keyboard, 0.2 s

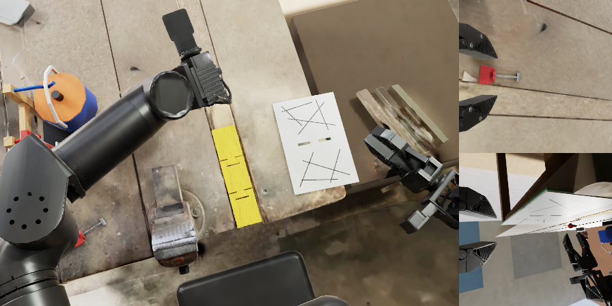R 339 857 261, -71 6 70, 4 -99 13, 37. L -88 832 389, -17 91 39, 92 0 39, 58. Camera 890, 0 97 25, 100 0 0

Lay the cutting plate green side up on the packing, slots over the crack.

R> a4 f5 s4 i2 x1 L> x1
